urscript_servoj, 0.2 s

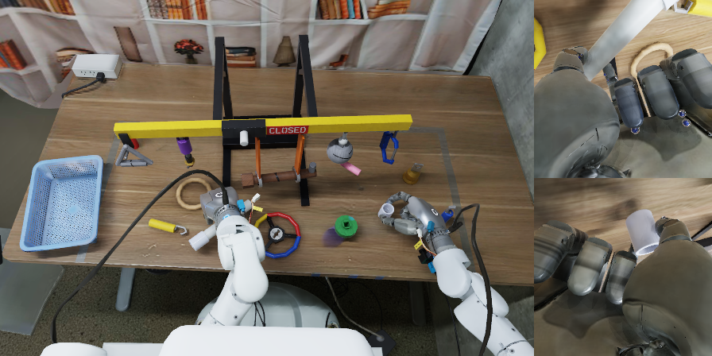R joints -92 -55 4 -108 -3 -3 -8, 457 -318 44, 31 52 -80, -85 52 2, 29, tips -55 -142 236, -55 -180 235, -27 -142 137, -6 -144 132, 16 -145 128. L joints 68 -1 36 -116 126 45 -64, 427 96 60, 0 0 -100, 76 65 0, 24, tips -47 153 225, -47 187 227, -21 153 127, -1 156 123, 20 157 118. Camera 0 -1 1015, 50 1 -87, 2 -100 0
servoj([-1.6133, -0.9595, 0.0703, -1.8901, -0.0472, -0.0538, -0.1464]) # right
rq_move(179) # right
set_thumb([-0.055, -0.142, 0.236]) # right
set_index([-0.055, -0.180, 0.235]) # right
set_middle([-0.027, -0.142, 0.137]) # right
set_ring([-0.006, -0.144, 0.132]) # right
set_little([0.016, -0.145, 0.128]) # right
servoj([1.1813, -0.0173, 0.6251, -2.0179, 2.1921, 0.7888, -1.1250]) # left
rq_move(189) # left
set_thumb([-0.047, 0.153, 0.225]) # left
set_index([-0.047, 0.187, 0.227]) # left
set_middle([-0.021, 0.153, 0.127]) # left
set_ring([-0.001, 0.156, 0.123]) # left
set_little([0.020, 0.157, 0.118]) # left

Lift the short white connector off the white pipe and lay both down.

rq_move(222) # right
set_thumb([-0.054, -0.142, 0.235]) # right
servoj([1.1672, -0.0245, 0.6184, -1.9733, 2.1684, 0.8001, -1.0975]) # left
rq_move(238) # left
set_thumb([-0.047, 0.152, 0.225]) # left
